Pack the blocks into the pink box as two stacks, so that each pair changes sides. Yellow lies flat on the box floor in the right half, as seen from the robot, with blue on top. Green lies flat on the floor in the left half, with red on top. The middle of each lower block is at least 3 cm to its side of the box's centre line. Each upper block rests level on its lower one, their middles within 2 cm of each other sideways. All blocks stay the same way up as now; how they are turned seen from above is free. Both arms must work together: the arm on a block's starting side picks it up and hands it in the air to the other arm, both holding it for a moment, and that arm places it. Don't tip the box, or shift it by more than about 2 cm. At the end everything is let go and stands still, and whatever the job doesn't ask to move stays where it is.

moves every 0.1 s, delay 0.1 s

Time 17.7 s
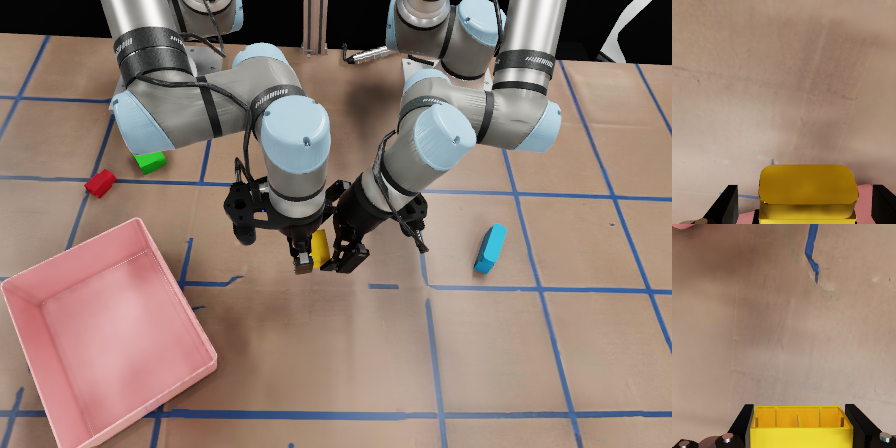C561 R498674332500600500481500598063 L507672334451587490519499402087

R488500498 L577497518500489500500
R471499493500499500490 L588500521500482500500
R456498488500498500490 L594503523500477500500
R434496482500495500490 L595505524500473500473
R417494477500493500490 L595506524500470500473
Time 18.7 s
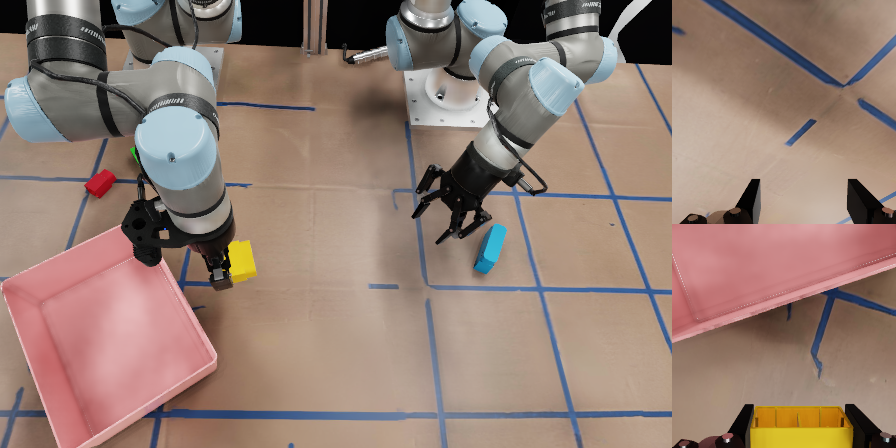C561 R460671322500600500470500595063 L561674346462587468564499423060

R388504469500485500490 L595514525500467500500
R388511470501485500490 L592517525500471500500
R389516470501485500490 L589519524500474500500
R392529471501486500490 L576522521500479500500
R394538470500486500490 L565524518500484501500
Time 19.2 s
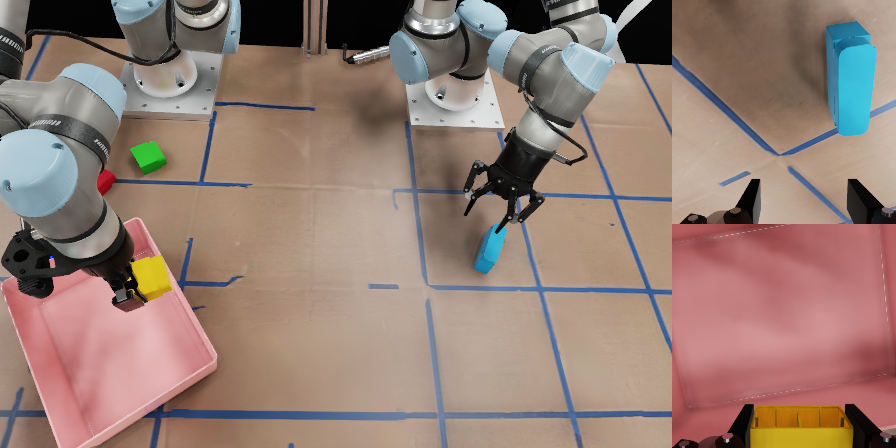C561 R426674313500600500456500590063 L589679352474587457585499447060

R407551474500488500490 L547523513500489501500
R420562478500489500490 L532521509500493501500
R441565484500492500490 L519516505500496500500
R459565490500494500490 L510510503
R475558495501496500490 L505506501
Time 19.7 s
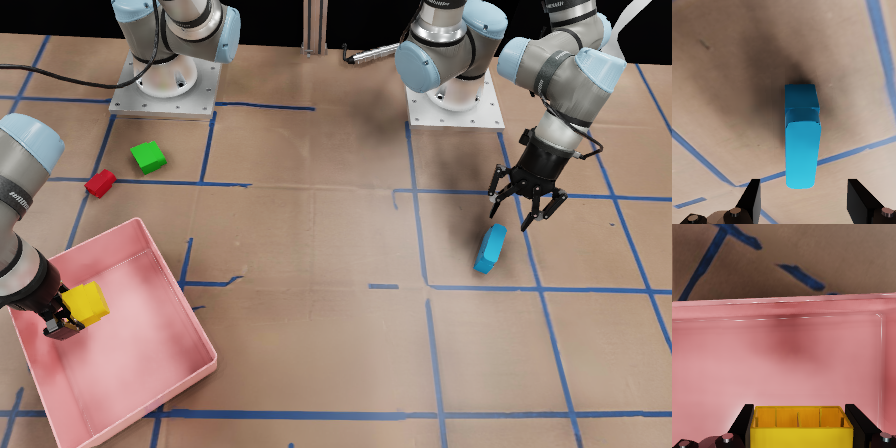C561 R402690307500600500446500584063 L600685355478586455589500455060

R486551498501497500490 L502503500
R492541499 L501502500
R496533500
R498525501
R499518501
